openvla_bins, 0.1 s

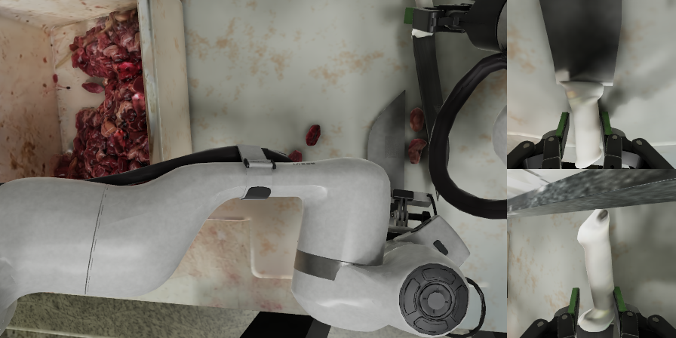R 255 -231 736, -42 -33 85, 91 -19 37, 42. L 205 146 808, 9 6 99, 99 9 -10, 41. Camera 841, -28 7 -96

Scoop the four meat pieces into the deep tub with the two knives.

128 128 128 128 128 128 7 128 128 128 128 128 128 2
